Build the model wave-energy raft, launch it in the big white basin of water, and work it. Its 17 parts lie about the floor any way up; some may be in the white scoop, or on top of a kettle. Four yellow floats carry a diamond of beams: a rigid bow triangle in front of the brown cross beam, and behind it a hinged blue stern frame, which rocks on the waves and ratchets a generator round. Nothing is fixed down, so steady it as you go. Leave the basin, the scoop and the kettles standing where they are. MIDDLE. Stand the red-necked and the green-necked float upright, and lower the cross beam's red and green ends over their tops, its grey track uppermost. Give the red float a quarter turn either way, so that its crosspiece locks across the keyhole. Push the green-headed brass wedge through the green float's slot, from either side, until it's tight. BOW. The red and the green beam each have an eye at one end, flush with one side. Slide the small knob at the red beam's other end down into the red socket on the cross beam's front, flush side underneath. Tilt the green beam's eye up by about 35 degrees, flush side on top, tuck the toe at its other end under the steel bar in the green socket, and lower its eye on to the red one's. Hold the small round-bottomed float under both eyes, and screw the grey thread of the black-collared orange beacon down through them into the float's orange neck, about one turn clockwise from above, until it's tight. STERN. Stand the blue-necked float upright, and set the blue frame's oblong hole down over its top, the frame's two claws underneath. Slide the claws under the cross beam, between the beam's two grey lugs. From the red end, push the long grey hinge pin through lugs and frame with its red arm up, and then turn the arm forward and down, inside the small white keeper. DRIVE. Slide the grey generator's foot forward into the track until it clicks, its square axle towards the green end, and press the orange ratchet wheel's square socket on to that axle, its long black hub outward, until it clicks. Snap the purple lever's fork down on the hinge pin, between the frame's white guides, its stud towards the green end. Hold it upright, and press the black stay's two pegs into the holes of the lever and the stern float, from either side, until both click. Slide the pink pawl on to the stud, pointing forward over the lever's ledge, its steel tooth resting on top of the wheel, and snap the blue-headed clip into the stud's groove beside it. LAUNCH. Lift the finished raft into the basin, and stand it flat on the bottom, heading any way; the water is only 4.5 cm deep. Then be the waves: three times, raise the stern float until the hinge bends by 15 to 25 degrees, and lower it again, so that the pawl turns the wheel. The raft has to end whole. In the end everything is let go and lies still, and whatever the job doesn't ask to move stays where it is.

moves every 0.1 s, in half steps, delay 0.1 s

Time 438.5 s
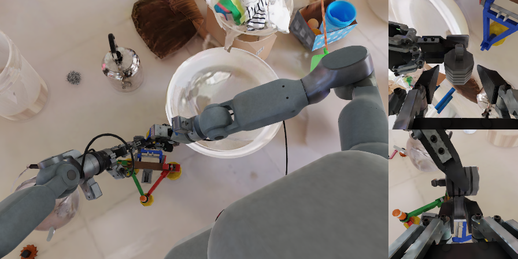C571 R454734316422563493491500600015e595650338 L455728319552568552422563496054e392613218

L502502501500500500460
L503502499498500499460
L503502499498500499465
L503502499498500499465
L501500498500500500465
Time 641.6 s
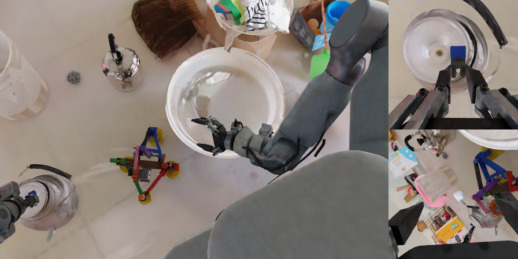C571 R496722323417546533516575436099e593617345 L362748272484595525588502548019e394603200

R483500450434512515500e591518471
R473472449438508521500e589518466
R470450452443502525500e586514463
R471434465455500527500e577510462
R476430478466500527500e563508465
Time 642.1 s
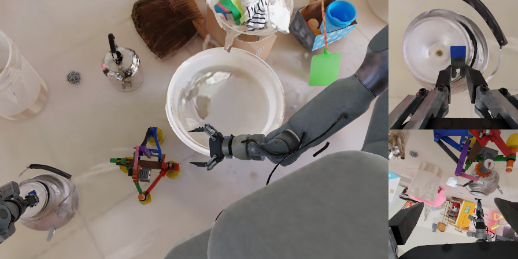C571 R491718310411545511504531405099e614621338 L362748272484595525588502548019e394603200

R484438485474498522500e548506471
R491460494486498514500e529502481
R496482499496500505500e512502492
hold
hold
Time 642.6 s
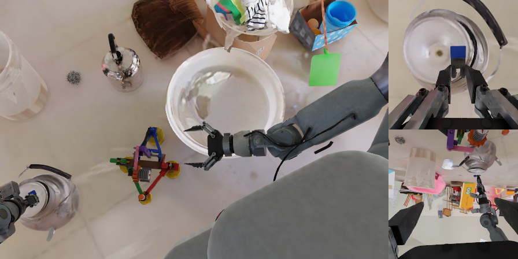C571 R488708307406534503503517401099e623622333 L362748272484595525588502548019e394603200

hold
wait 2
L502498511504502501490e500502500
L508490546510512502490e498502506
L526478592521526502490e496504516
L547466637530540501490e496506526
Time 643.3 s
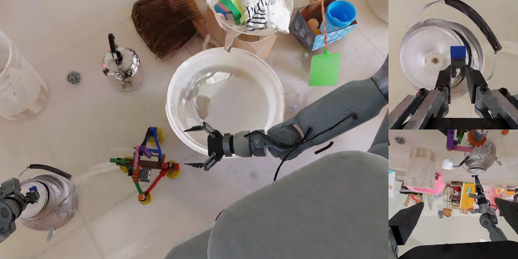C571 R488707307406534504502517401099e623622332 L364746281485593534592500540019e394604202

L578456662536552501490e495512535
L616444674541564499490e495518541
L661438670543576493490e493524545
L699432649542584491490e494532547
L726432610540590490490e496538548
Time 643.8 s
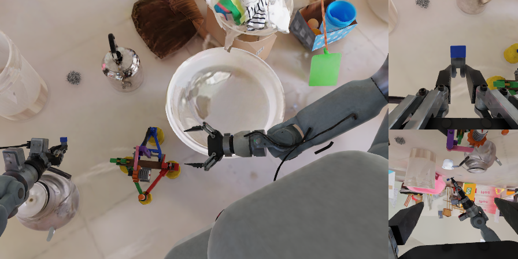C571 R488707307406534504502517401099e623622332 L398731324520573565597493477019e393609212

L741436564539594489490e499544547
L737446515536596490490e500550545
L717458473531594491490e504552540
L683470443528588494490e505554536
L644484428525580497490e506552528
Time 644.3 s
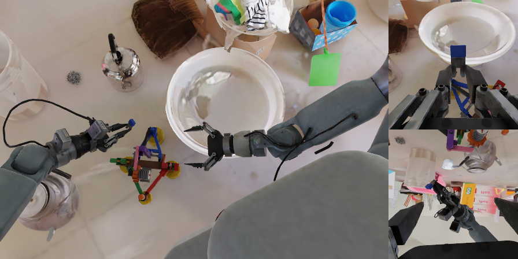C571 R488707307406534504502517401099e623622332 L452718327571553546552504415019e393619222

L606496421520570499490e506548522
L572504431514556501490e506540517
L544506448512540503490e505530510
L524506471508522501490e503518503
L509504488502508501490e502506501
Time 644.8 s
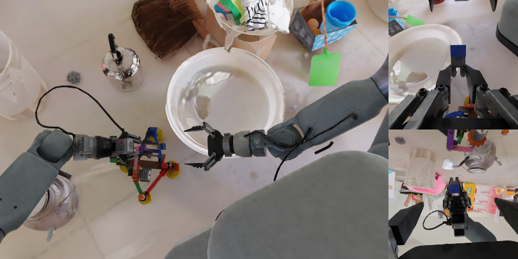C571 R488707307406534504502517401099e623622332 L474717310587549511502519402019e394629227

L502502494
hold
hold
hold
R491502501500500500483
R480506501500500500483
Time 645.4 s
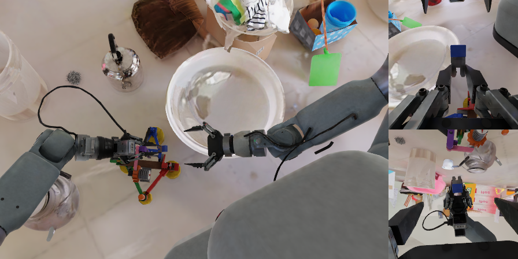C571 R487708307406534504502516401095e622623333 L475718309587549510501519402019e394630227

R474508501500500500470
R474510501501500498479
R474508501503500499470
R474508501502498501479
R470510499500498500476
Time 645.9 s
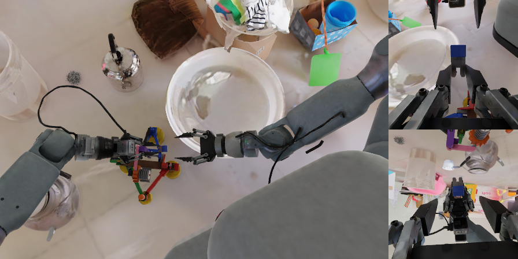C571 R482709307406535504502517401057e616625336 L475718309587549510501519402019e394630227

R470512501501500498485
R478506500502500501491
R482506502
R482508502
R482506502
